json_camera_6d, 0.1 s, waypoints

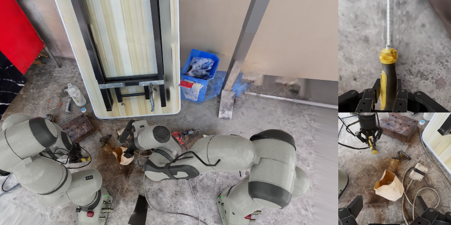R -204 167 1033, -52 23 83, 39 -80 47, 88. L -555 290 1256, 12 62 77, -4 -78 63, 30. Camera 1240, -1 -51 -86
{"right": {"position": [-0.204, 0.167, 1.033], "rotation": [-0.764, -0.560, -0.320, 0.388, -0.795, 0.466], "gripper": 0.088}, "left": {"position": [-0.555, 0.290, 1.256], "rotation": [-0.992, 0.108, 0.071, -0.040, -0.777, 0.629], "gripper": 0.030}}

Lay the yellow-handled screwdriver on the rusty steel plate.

{"right": {"position": [-0.204, 0.167, 1.034], "rotation": [-0.763, -0.561, -0.321, 0.385, -0.793, 0.471], "gripper": 0.088}, "left": {"position": [-0.562, 0.261, 1.217], "rotation": [-0.969, 0.248, -0.015, -0.204, -0.757, 0.621], "gripper": 0.000}}
